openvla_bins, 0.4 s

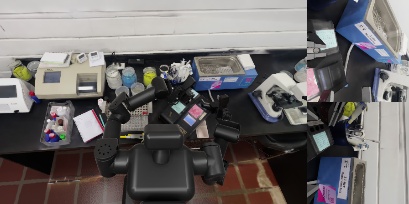R 356 -33 1141, -26 -64 72, 96 -22 15, 107. L 255 -48 1169, 67 0 74, 49 75 -45, 11. Camera 1131, 2 -53 -85

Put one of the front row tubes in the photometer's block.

128 128 128 128 128 128 255 127 138 145 128 128 128 0
